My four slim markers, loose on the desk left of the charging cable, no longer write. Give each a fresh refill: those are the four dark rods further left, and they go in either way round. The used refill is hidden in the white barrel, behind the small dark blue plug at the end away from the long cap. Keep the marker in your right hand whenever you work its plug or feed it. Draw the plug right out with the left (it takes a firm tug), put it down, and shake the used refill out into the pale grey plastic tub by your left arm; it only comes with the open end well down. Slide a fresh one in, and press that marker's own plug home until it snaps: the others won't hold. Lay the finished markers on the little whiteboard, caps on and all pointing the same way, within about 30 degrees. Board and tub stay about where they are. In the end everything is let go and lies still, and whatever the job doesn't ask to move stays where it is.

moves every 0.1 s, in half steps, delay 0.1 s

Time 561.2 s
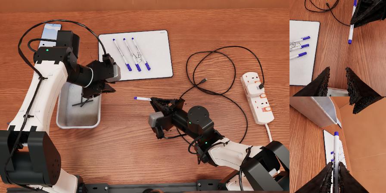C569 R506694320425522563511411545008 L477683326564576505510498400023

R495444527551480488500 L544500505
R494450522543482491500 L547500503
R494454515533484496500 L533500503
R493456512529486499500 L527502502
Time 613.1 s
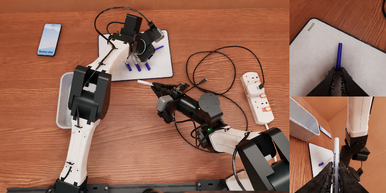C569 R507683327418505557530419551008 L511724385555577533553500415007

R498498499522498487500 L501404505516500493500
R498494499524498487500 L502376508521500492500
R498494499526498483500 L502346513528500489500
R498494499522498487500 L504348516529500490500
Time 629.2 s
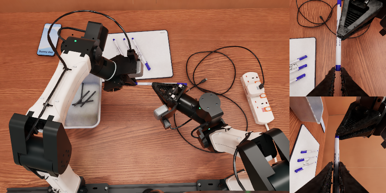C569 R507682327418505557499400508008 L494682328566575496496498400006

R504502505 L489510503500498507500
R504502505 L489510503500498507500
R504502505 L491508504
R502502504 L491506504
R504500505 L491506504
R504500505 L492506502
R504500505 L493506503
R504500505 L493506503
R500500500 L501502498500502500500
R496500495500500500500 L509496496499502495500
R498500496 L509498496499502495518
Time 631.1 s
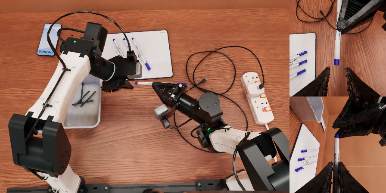C569 R507683328419505558499400508008 L492684328563578497497498400023

R498504503495502504500 L440480495500492493500
R497504505492502505500 L443480494501494494500
R497512517485506510500 L443480494504496493500
R495512527480512514500 L440482492503496495500
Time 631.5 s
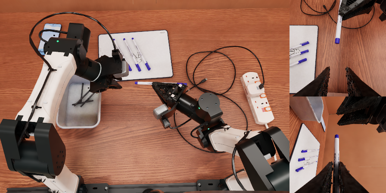C569 R507683328419505558500400509008 L481682328563578500503497400023

R494510534479514516500 L439482494503496495500
R494504545473518521500 L444482497506496494500
R495506555469524526500 L447482499508496495500
R495510562464526530500 L458480501508498495500
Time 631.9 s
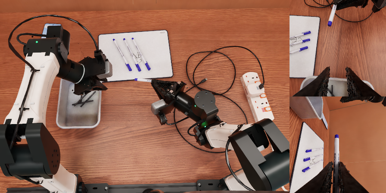C569 R507687333423508563506402520008 L470681327563578502509496400023

R497514563461528530500 L472482500508500495500
R498516566458530531500 L491484504508502495500
R499516564458530531500 L500484507508502495500
R499516564459530534500 L504484505505502496500
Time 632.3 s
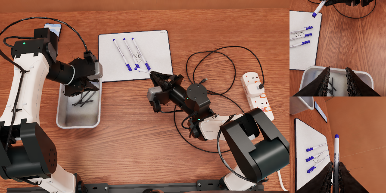C569 R506690342430512571521409536008 L464681326563578503510497401023

R499516564459530534500 L504484505505502496500
R497518563459530534500 L506484506505500496500
R497516563460530532500 L505484508505500496500
R497514563462530533500 L505484508505500496500
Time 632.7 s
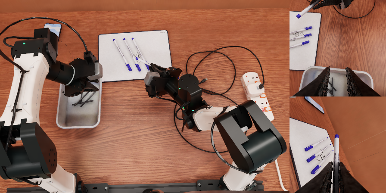C569 R506694351439520577538422550008 L464681326563578503509497400023

R495514562463532534500 L505484508505500496500
R495514562463532534500 L504488505
R496516561462530533500 L503494502
R496514561463530534500 L502496501
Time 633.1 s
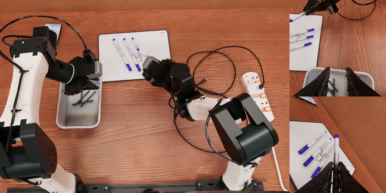C569 R505699361449529580555439557008 L465679327564577505509498400023

R495512562463532534500
R497514563463532534500
R499514564465532535500
R501514566465532535500
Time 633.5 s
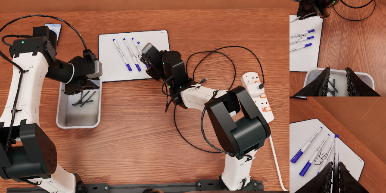C569 R504702369456541580570459559008 L465679327564577505509499400023

R501516566465532535500
R504514563467532532500
R505514561470532531500
R506516552475528527500
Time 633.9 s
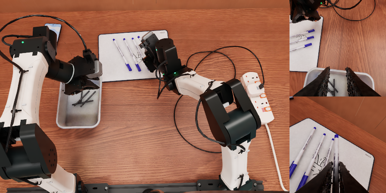C569 R502706377461551577581480555008 L465679327564577505509499400023

R505520547478524524500
R507536539482522519500
R507546535485518517500
R508538526488514512500
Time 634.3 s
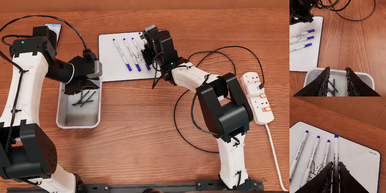C569 R502711383464556574588494547008 L465679327564577505509499400023

R509538517492510509500
R507528516498508508500
R505526515501506505500
R507524511
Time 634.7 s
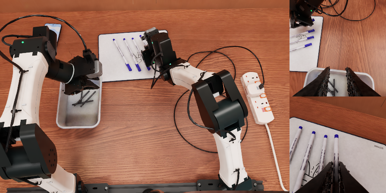C569 R502717385465558574590499544008 L465679327564577505509499400023

R508526510
R508528507
R509530505
R509526505
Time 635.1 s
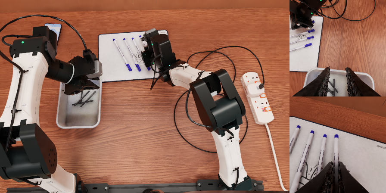C569 R502719385464557574590499544008 L465679327564577505509499400023

R510528503
R510530503
R510530503
R511528502495504501500
